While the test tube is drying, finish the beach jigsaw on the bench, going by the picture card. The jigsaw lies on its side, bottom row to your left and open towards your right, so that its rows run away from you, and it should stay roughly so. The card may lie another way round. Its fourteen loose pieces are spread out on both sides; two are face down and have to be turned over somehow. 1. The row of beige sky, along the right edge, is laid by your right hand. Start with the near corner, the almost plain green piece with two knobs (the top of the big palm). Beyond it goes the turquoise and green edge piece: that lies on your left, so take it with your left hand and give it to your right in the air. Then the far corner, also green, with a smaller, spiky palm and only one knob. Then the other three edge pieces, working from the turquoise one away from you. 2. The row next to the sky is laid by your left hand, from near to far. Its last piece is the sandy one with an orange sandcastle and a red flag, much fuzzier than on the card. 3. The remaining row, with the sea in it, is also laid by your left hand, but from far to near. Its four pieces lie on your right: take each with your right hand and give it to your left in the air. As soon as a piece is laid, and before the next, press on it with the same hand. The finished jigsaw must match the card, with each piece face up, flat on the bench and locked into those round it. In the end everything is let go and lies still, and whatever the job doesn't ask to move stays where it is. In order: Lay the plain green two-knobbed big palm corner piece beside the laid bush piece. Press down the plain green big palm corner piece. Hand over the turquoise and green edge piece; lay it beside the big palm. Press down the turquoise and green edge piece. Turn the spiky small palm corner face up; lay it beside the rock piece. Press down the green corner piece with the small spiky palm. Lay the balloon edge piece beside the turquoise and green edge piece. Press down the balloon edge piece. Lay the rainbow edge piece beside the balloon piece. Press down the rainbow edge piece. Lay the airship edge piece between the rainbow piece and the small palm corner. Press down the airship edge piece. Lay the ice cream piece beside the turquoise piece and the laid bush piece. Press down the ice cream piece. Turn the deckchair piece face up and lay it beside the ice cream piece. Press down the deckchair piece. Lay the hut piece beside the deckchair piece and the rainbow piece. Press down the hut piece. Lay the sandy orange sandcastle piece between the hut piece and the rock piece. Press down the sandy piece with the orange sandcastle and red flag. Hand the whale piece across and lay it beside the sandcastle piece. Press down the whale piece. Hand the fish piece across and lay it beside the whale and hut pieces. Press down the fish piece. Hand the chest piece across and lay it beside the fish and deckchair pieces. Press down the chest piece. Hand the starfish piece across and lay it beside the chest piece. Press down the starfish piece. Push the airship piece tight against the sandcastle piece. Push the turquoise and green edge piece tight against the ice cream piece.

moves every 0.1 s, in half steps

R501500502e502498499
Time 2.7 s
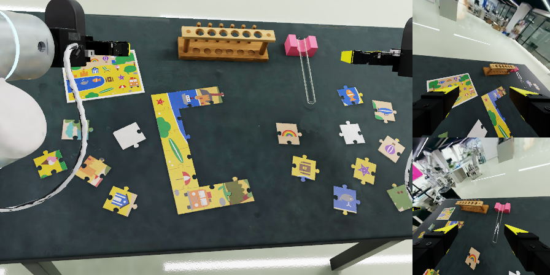C560 R605663400443562554582538542085e605590306 L474665390546565561588460475085e399582257

R504498507502502499500e504494499
R508496514504506499500e509488495
R510494522506508498500e515482494
R512490526508510500500e520474490
R515486531508512500500e523470487
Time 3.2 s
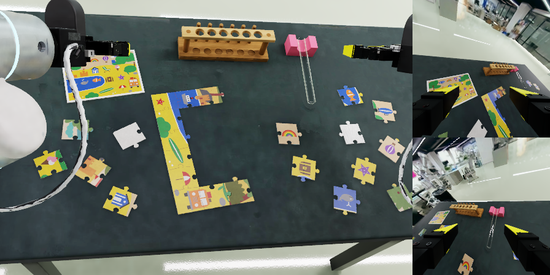C560 R609663405449561561586534538085e608586304 L474665390546565561588460475085e399582257

R518484534508514500500e529464485
R522480540510516499500e534460482
R524480539508520500500e540456478
R525480536506520500500e543452475
R525476535506520500500e548452472
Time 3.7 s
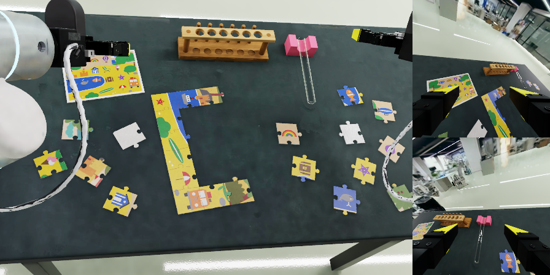C560 R617661416464558573593527525085e616577300 L474665390546565561588460475085e399582257

R528478533504522499500e551450469
R527480528500524500500e557450465
R525480522500522500500e562450461
R522482512496520501500e566452460
R517490501492522502500e569456457
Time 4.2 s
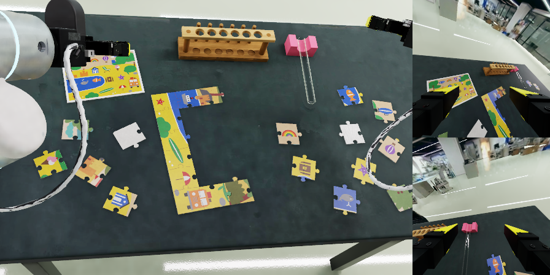C560 R626660422482561577597522505085e628567293 L474665390546565561588460475085e399582257

R517490495490520501500e572458454
R498498480485516506500e576462453
R503496474484514502500e580466452
R490502459480512504500e582470452
R493500452478508502500e581474450
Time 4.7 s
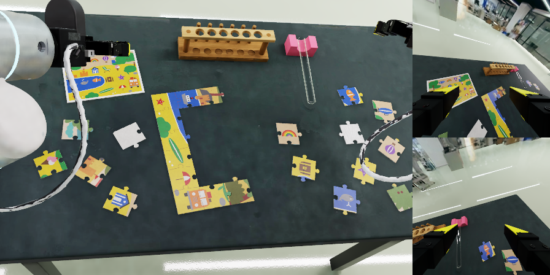C560 R633664417499574567597516484085e647558281 L474665390546565561588460475085e399582257

R483502442476506505500e583480449
R466500431474502505500e583486449
R465498421474498503500e583490449
R461496415474494503500e583496449
R459494408474492503500e580500452
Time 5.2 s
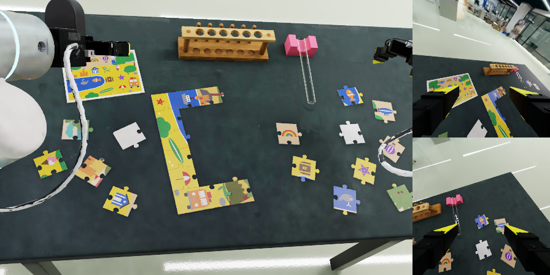C560 R630668397502589546597509479085e665555269 L474665390546565561588460475085e399582257

R460490403474490503500e578504453
R459488400474486503500e577510455
R461484399476486503500e573514458
R465482400478484502500e569516459
R470480403478482502500e564518463
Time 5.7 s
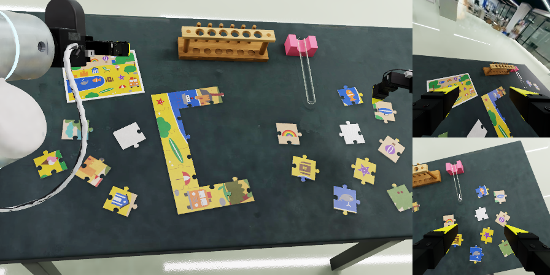C560 R624668371500598522599503488085e682557260 L474665390546565561588460475085e399582257

R475478405480482502500e559520466
R477478413484482501500e556522469
R481480418485484500500e551522473
R487482425485484500500e545520475
R491482434488486501500e538520479
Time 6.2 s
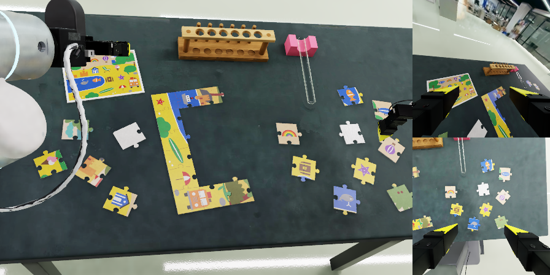C560 R622665349500600505600499502085e693562253 L474665390546565561588460475085e399582257

R493484446492488500500e532518482
R494486456494490500500e527514486
R495490468496492501500e518510491
R497494482e512506492
R500498492e506504498
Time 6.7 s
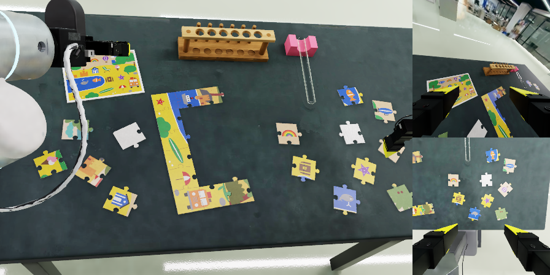C560 R621662341500600501600500508085e698564250 L474665390546565561588460475085e399582257

hold
hold
hold
hold
R510518497498496501500 L500502479493498504500
R519534494498494501500 L503502460486498508500
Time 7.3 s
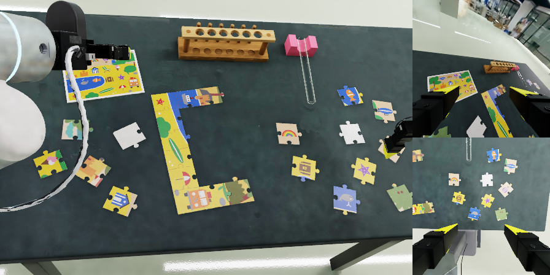C560 R622664341500600501599500510085e699565250 L475667387545568558589459478085e400579255

R544574487498490499500 L502494420474496518500
R562606482498486499500 L503486389464494525500
R575628470494486500500 L502470377462494534500
R580636467492484500500 L504458376464494533500
R576628468494486500500 L511454378466494533500
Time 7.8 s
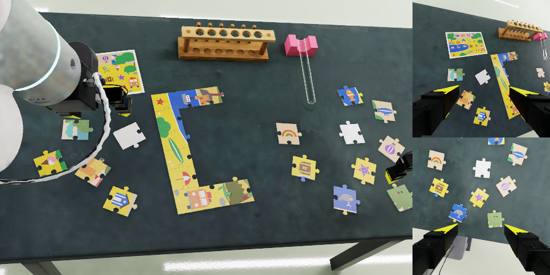C560 R636687339500600503596499527085e705570251 L474673354522594526597477500085e409563239

R572620467494490500500 L514460375463494531500
R564606469492490500480 L519466391468496528500
R561596472491492498480 L519472407474496524500
R544570479495496497489 L517480443486498517500
R532550480495498497500 L514484475496502507500
